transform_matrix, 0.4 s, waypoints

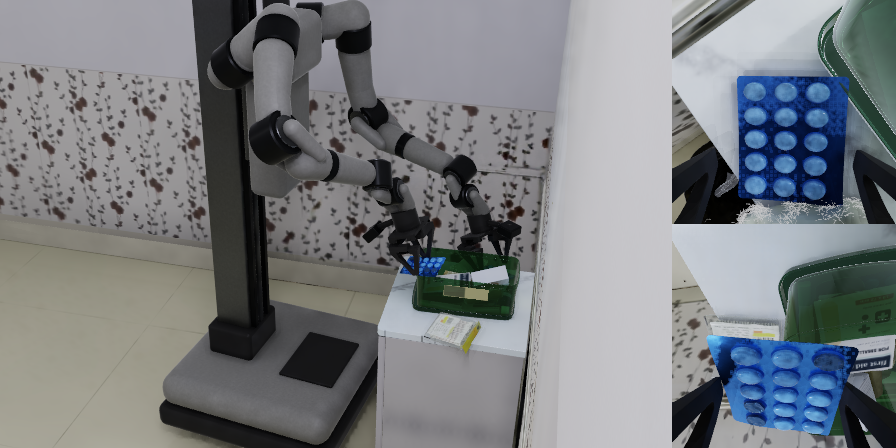R 411 -89 129, 36 -3 -93, 5 100 -1, 73. L 533 130 29, 38 -18 -91, -47 -88 -2, 87. Base. Camera 846 -1649 1091, -33 82 -47, 93 38 0
right matrix: -0.932 0.049 0.360 0.411 0.042 0.999 -0.027 -0.089 -0.361 -0.010 -0.933 0.129; gripper: 0.073
left matrix: 0.800 -0.466 0.377 0.533 -0.430 -0.885 -0.181 0.130 0.418 -0.017 -0.908 0.029; gripper: 0.087
base: 0.000 0.000 0.000

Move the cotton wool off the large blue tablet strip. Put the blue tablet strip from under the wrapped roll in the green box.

right matrix: -0.929 -0.090 0.359 0.452 -0.087 0.996 0.024 -0.038 -0.360 -0.009 -0.933 0.126; gripper: 0.069
left matrix: 0.802 -0.467 0.373 0.534 -0.430 -0.884 -0.181 0.127 0.414 -0.015 -0.910 0.019; gripper: 0.089
